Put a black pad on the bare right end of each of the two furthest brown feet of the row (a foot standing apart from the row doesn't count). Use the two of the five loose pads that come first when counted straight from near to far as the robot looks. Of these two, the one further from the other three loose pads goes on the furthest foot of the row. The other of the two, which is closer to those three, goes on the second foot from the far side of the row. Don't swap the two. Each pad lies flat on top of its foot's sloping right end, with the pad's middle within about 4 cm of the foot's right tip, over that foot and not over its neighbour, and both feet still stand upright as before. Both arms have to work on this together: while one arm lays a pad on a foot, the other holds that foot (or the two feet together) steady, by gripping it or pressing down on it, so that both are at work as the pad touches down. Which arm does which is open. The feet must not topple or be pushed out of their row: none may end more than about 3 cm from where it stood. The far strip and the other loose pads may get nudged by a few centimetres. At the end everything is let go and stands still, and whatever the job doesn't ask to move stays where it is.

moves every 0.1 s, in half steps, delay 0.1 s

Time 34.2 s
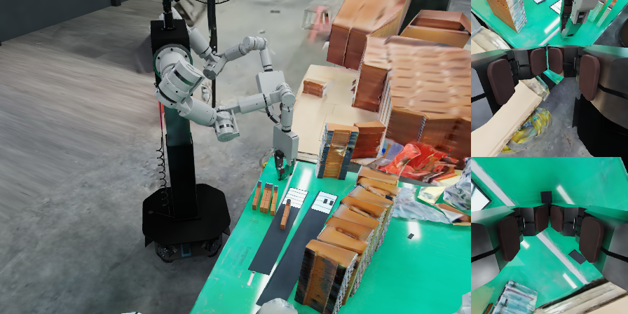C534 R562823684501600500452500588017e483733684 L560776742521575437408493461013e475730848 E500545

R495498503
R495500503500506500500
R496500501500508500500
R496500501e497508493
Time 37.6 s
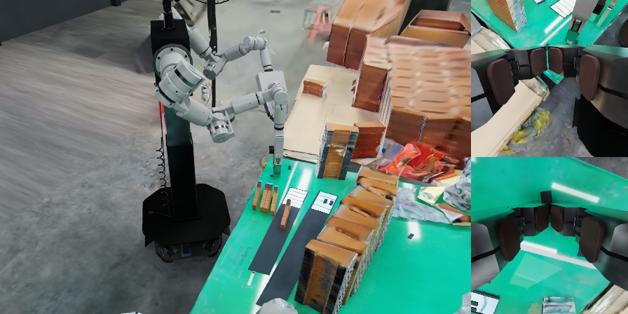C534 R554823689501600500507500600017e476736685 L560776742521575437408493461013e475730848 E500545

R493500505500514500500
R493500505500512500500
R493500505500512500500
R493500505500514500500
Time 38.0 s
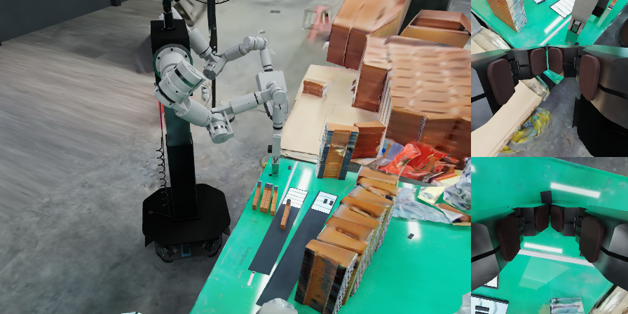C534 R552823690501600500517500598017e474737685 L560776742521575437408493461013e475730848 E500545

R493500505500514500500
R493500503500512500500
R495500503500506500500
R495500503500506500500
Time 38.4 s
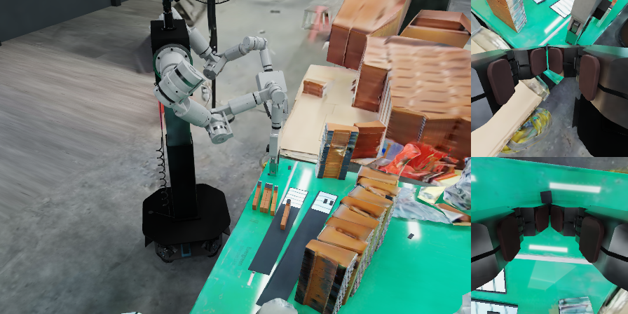C534 R551823691502600500526500596017e473737685 L560776742521575437408493461013e475730848 E500545

R495500503500510500500
R495500503500510500500
R496500501500508500500
R496500501500506500500
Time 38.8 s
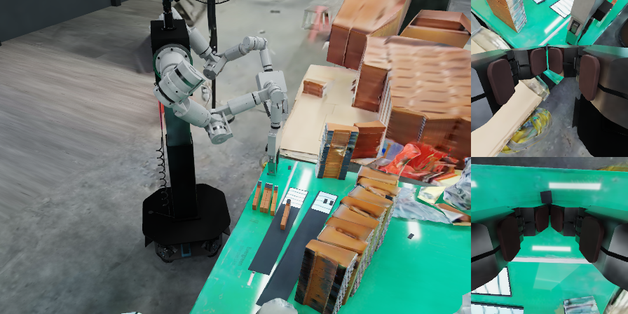C534 R550823692502600500533500594017e473738685 L560776742521575437408493461013e475730848 E500545

R495500503500508500500
R497500504500506500500
R497500504500506500500
R495500503500508500500
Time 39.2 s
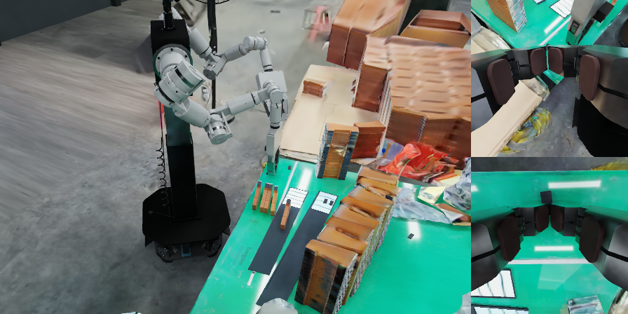C534 R549823692502600500538500593017e472738685 L560776742521575437408493461013e475730848 E500545

R496500501500508500500
R498500502
R497500504500506500500
R495498503500508500500
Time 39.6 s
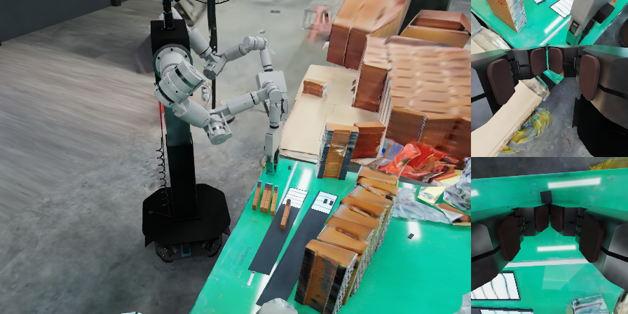C534 R549823693502600500543500591017e471738685 L560776742521575437408493461013e475730848 E500545

R496500501500506500500
hold
hold
hold
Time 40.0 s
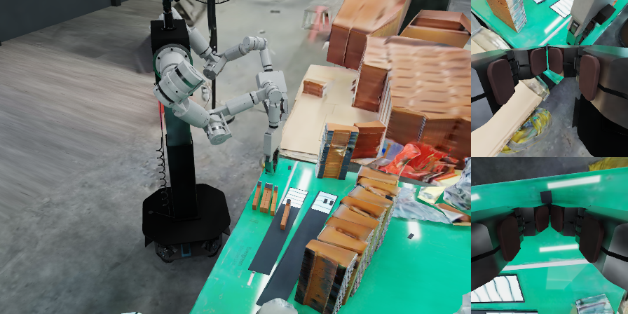C534 R548823693502600500546499589017e471739685 L560776742521575437408493461013e475730848 E500545

hold
R493498503
R489498504
R491500503
R493500503
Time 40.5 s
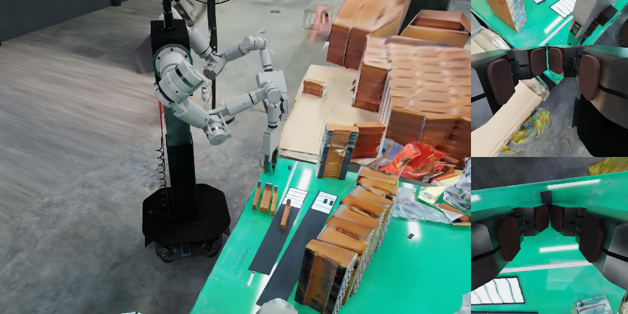C534 R547823693502600500546499589017e470739685 L560776742521575437408493461013e475730848 E500545

R491500503500502500500
R491500503
R493500503
R493500503
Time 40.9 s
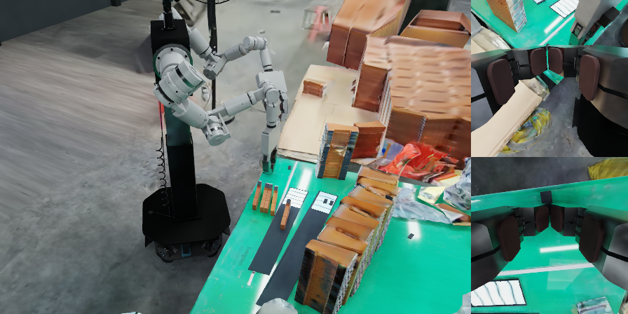C534 R545823694502600500547499588017e469740684 L560776742521575437408493461013e475730848 E500545

R493500503
R493500503500502500500
R494500501
R494500501
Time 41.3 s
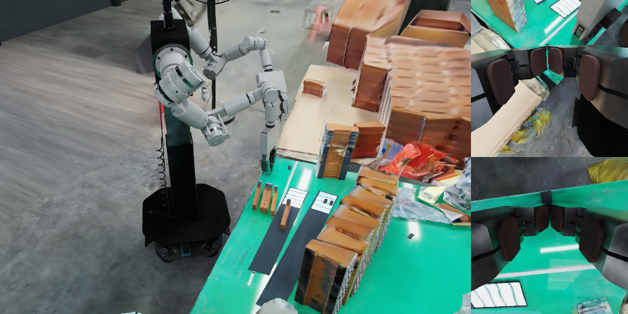C534 R544823695502600500547499588017e468741684 L560776742521575437408493461013e475730848 E500545

R496500501
R496500501
R496500501
R496500501
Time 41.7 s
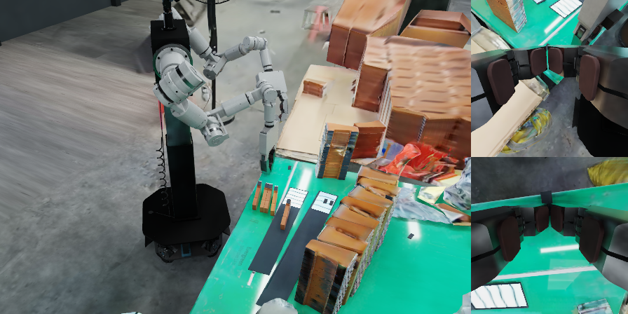C534 R543823695502600500548499588017e467741684 L560776742521575437408493461013e475730848 E500545

R496500501
R495500503500502500500
R495500503
R496500501
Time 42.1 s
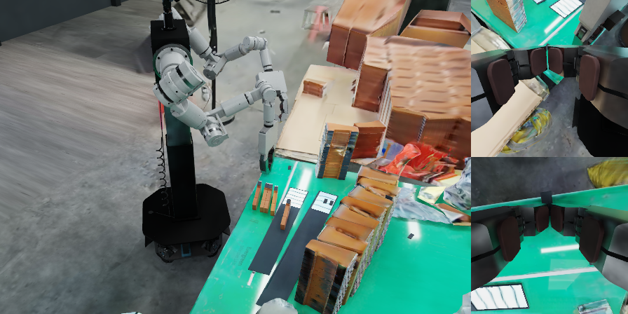C534 R542823695502600500548499588017e466741684 L560776742521575437408493461013e475730848 E500545

R496500501
R496500501
hold
hold
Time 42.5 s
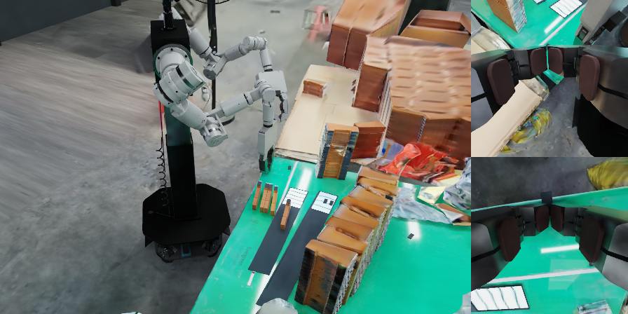C534 R541823696502600500548499588017e465742684 L560776742521575437408493461013e475730848 E500545

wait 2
R498498502
R496496501
R494490501
R494486501500498500500
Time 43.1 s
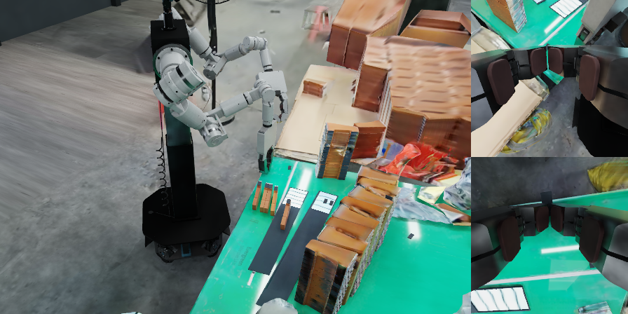C534 R540822696501600500548499588018e465742684 L560776742521575437408493461013e475730848 E500545

R491492503500496500505
R487498504500494500505
R487500504500494500500
R489500504500494500500
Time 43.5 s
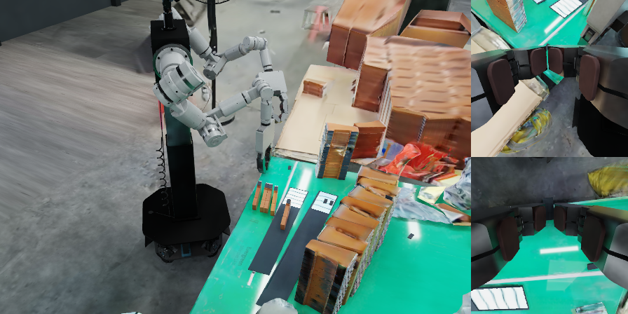C534 R538821696501600500546500589023e464742684 L560776742521575437408493461013e475730848 E500545

R493498503
R494498501500498500507
R492500501500496500507
R491500503
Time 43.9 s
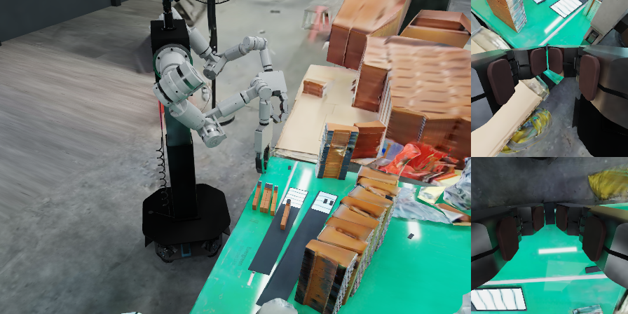C534 R536821697501600500543500590028e463743683 L560776742521575437408493461013e475730848 E500545

R493500503500496502500
R494500501
R496500501
R495500503500498500500
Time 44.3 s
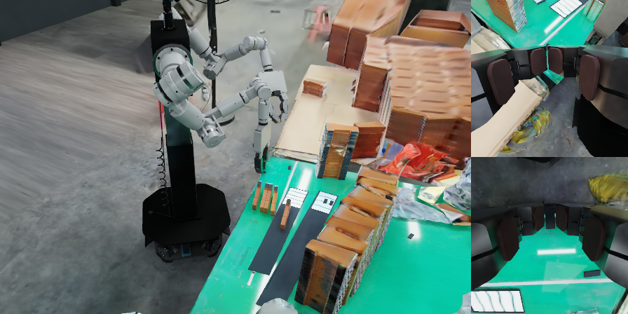C534 R534821697500600500541500591028e462743683 L560776742521575437408493461013e475730848 E500545

R496498501
R496498501500496500504
R496500501500496500505
R496500501
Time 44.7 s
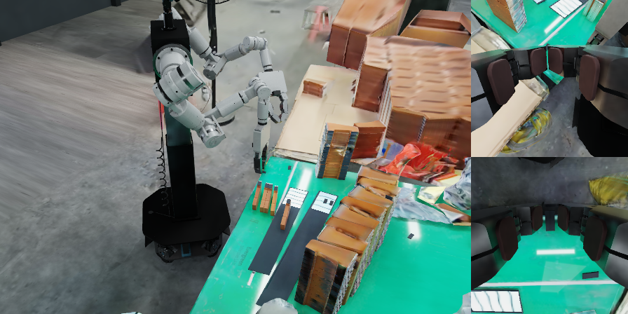C534 R533821698500600500539500592033e462744683 L560776742521575437408493461013e475730848 E500545

R496500501
R496500501500498500500
R496500501
R496500501500496500500
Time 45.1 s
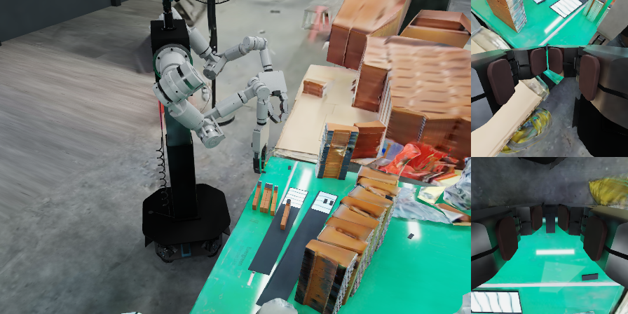C534 R532821698500600500538500592033e461744683 L560776742521575437408493461013e475730848 E500545

R496498501
R496498501
hold
hold
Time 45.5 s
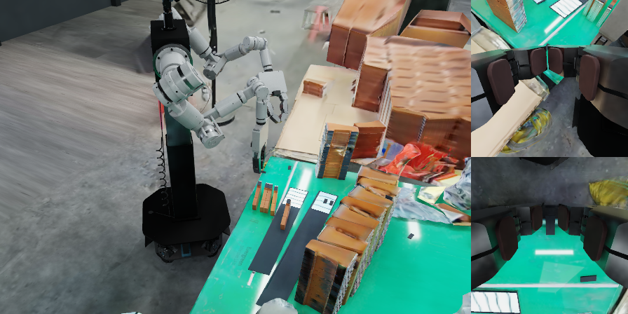C534 R531821698500600500537500593033e460744683 L560776742521575437408493461013e475730848 E500545

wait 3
R500504500
R500506500
R500506500
R500504500
R500504500
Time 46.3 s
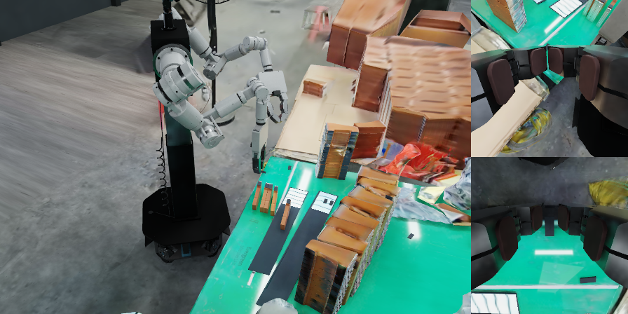C534 R531822699500600500537500593033e460744683 L560776742521575437408493461013e475730848 E500545

R500504500
R500504500
R500506500
R498506500
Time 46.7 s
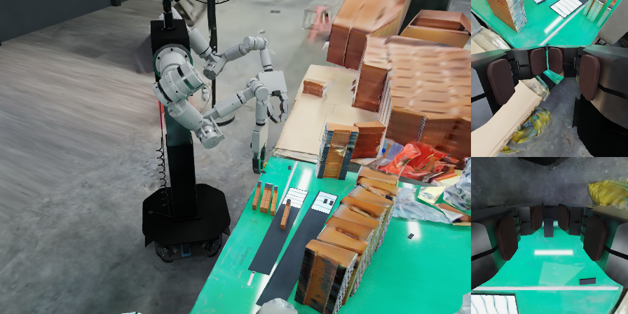C534 R531822699500600500536500593033e460744683 L560776742521575437408493461013e475730848 E500545

hold
R500502498
R500502498
R500504500
R500506500
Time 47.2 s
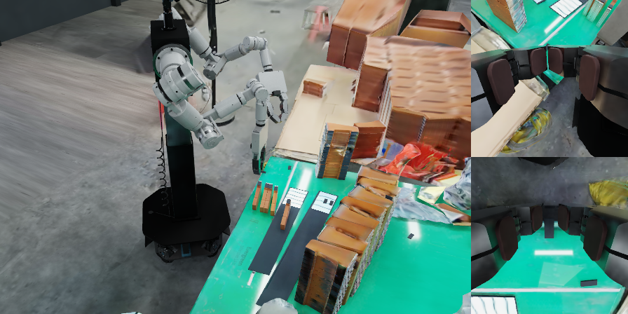C534 R531823699500600500536500593033e459745682 L560776742521575437408493461013e475730848 E500545

R500504500
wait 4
R500500498
R501500496
hold
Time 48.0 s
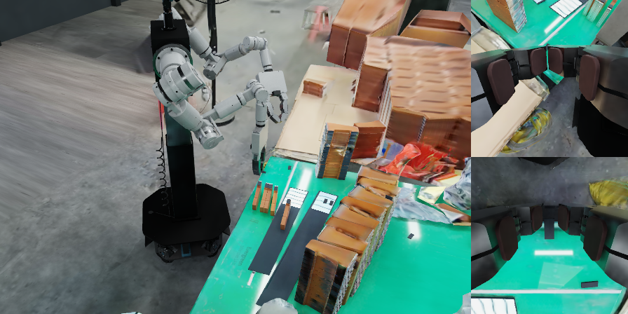C534 R531824699500600500537500593033e459745682 L560776742521575437408493461013e475730848 E500545

R500500498500498500495
R500500498500498500495
Re495496507
Re495496507
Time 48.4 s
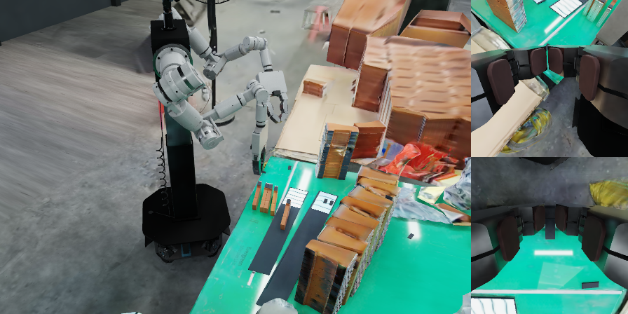C534 R531824698500600500536500593027e459745682 L560776742521575437408493461013e475730848 E500545

hold
hold
hold
hold
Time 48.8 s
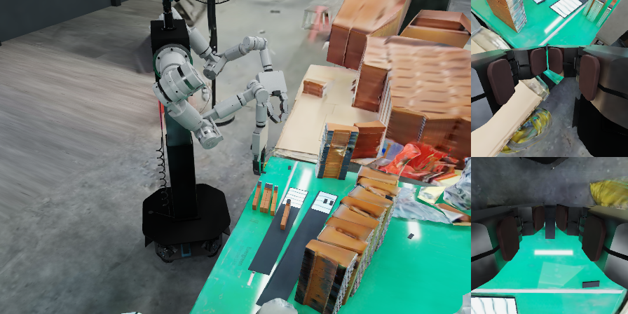C534 R531824698500600500536500593027e459745682 L560776742521575437408493461013e475730848 E500545

hold
hold
hold
hold
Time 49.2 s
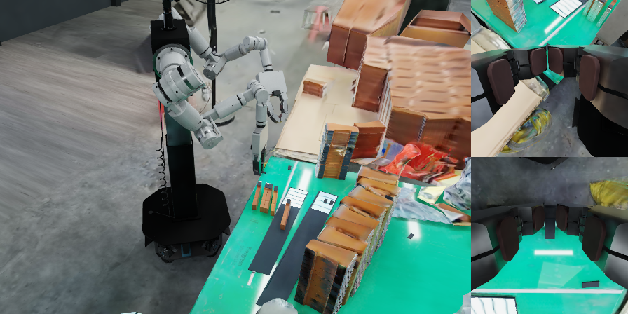C534 R531824698500600500536500593028e459745683 L560776742521575437408493461013e475730848 E500545

hold
hold
hold
hold
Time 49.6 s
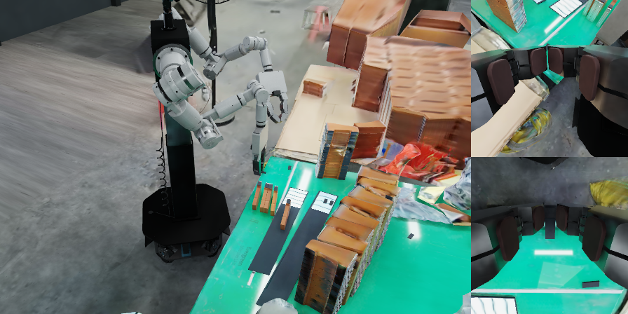C534 R531824698500600500536500593029e459745683 L560776742521575437408493461013e475730848 E500545

hold
hold
hold
hold
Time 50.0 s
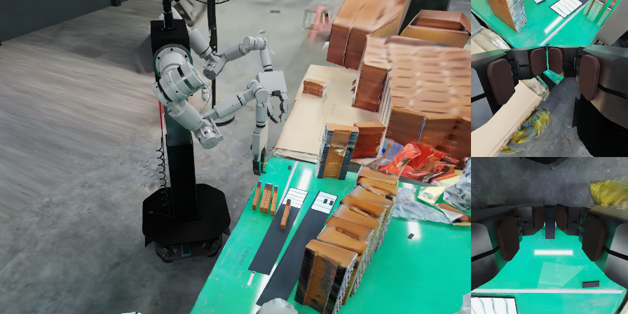C534 R531824698500600500536500593029e459745683 L560776742521575437408493461013e475730848 E500545

hold
hold
hold
hold
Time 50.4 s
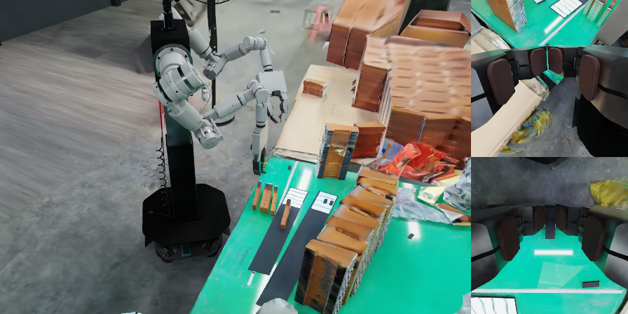C534 R531824698500600500536500593027e459745683 L560776742521575437408493461013e475730848 E500545

hold
hold
hold
hold
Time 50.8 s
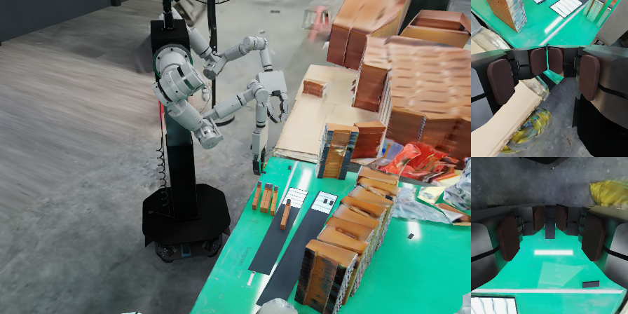C534 R531824698500600500536500593026e459745683 L560776742521575437408493461013e475730848 E500545

hold
hold
hold
hold
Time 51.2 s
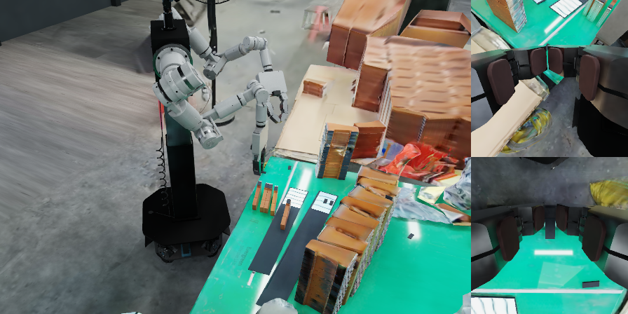C534 R531824698500600500536500593027e459745683 L560776742521575437408493461013e475730848 E500545

hold
hold
hold
hold
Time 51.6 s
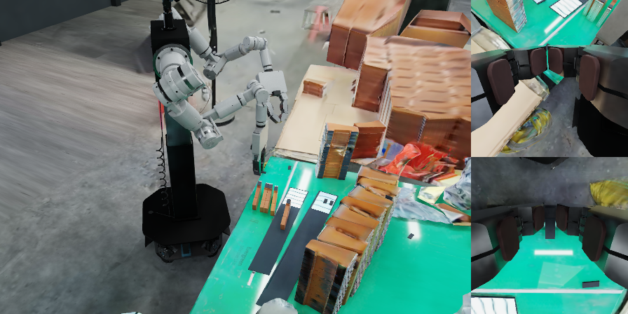C534 R531824698500600500536500593028e459745683 L560776742521575437408493461013e475730848 E500545

hold
hold
hold
hold
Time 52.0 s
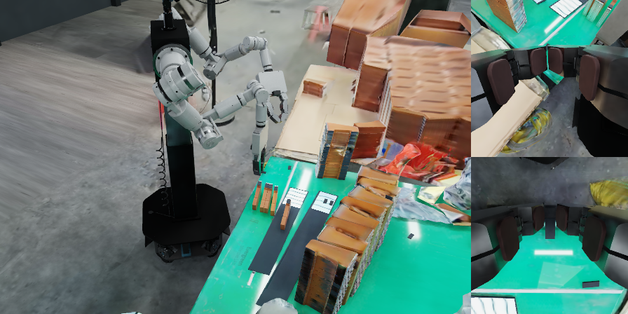C534 R531824698500600500536500593029e459745683 L560776742521575437408493461013e475730848 E500545

hold
hold
R500500502500500500495
R502500500500500500495
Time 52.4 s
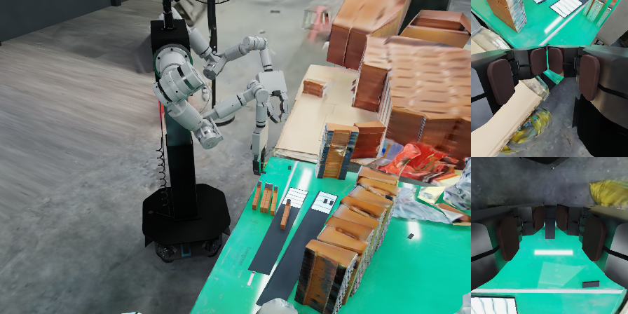C534 R531824698500600500536500593026e459745683 L560776742521575437408493461013e475730848 E500545

R500498500
hold
hold
hold
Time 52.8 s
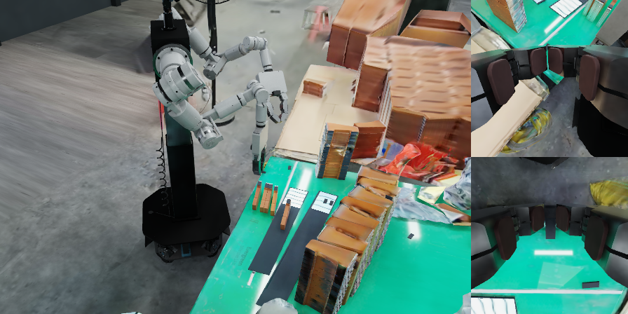C534 R531825698500600500536500593023e459745683 L560776742521575437408493461013e475730848 E500545

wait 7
R500500500500500500495
R500500500500500500495
hold
hold
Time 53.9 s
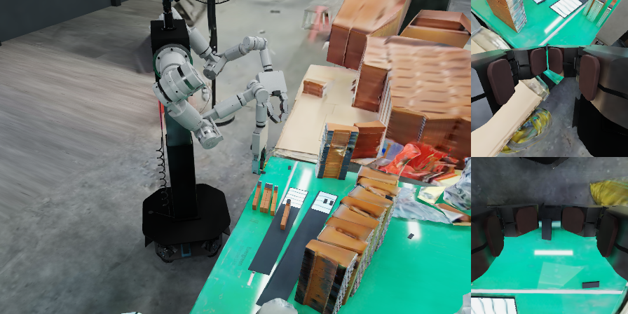C534 R531825698500600500536500593016e459745683 L560776742521575437408493461013e475730848 E500545

hold
hold
hold
hold
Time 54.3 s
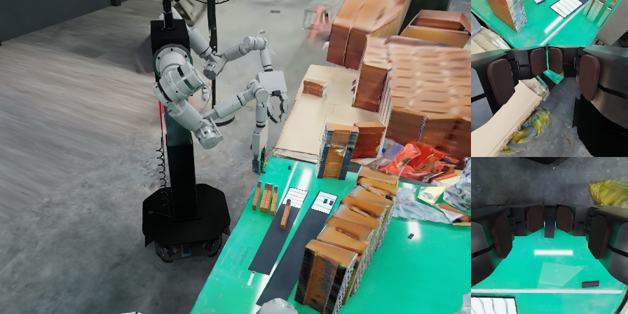C534 R531824698500600500536500593017e459745683 L560776742521575437408493461013e475730848 E500545

hold
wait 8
R500496500
R500490500
R502488500
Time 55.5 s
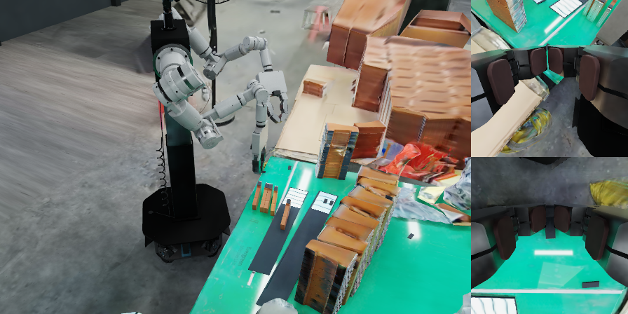C534 R531824698500600500536500593017e459745683 L560776742521575437408493461013e475730848 E500545

R502488500
R509486495
R516482493
R520482489
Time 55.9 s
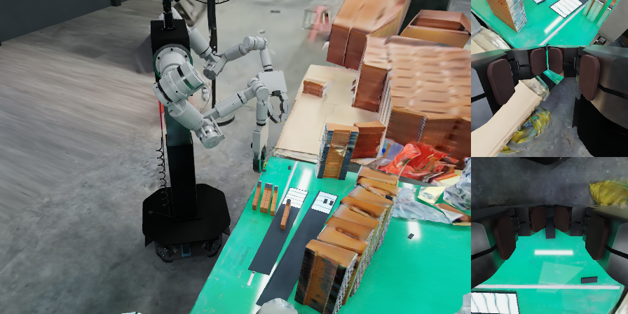C534 R532821698500600500536500593017e461744683 L560776742521575437408493461013e475730848 E500545

R522484488
R516490493
R514490492e506490511
R518486491e510486512
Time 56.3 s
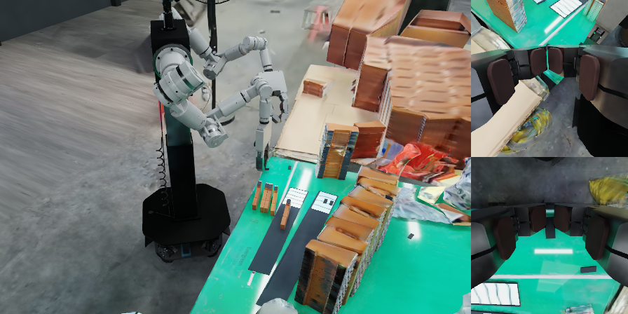C534 R536818695500600500536500593017e465743683 L560776742521575437408493461013e475730848 E500545

R511492496
R504498499
hold
hold
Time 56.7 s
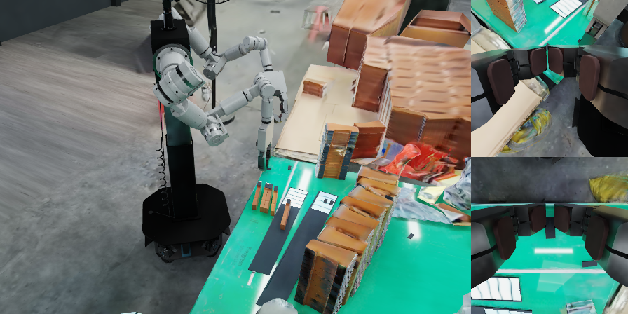C534 R538817695500600500536500593017e466741684 L560776742521575437408493461013e475730848 E500545

R501490494500494498500
R500480486500488498500
R500486490500494500500
R502486490500494500500
R502480486500488500500
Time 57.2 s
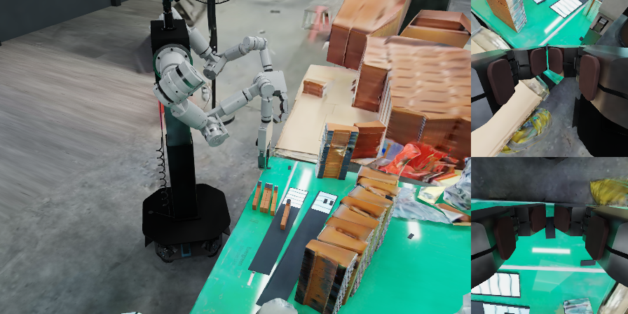C534 R537814693500600500530500595017e467741683 L560776742521575437408493461013e475730848 E500545

R503476482500486500500e507492505
R503476482500486500500e505492509
R499486492500492500500
R500486490500492498500
